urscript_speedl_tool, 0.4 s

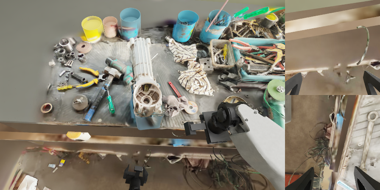R 251 622 152, 1 100 1, -10 -1 99, 57. L -28 1089 50, 3 63 78, 98 13 -15, 89. Base. Camera 686, 1 90 44, 100 -1 0

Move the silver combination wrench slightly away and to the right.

speedl(in_tool([0.000, 0.000, 0.000, 0.00, 0.00, 0.00]), a=5) # right
rq_move(92) # right
speedl(in_tool([0.000, 0.000, 0.000, 0.00, 0.00, 0.00]), a=5) # left
rq_move(3) # left
set_base([0.046, 0.016, 0.000])
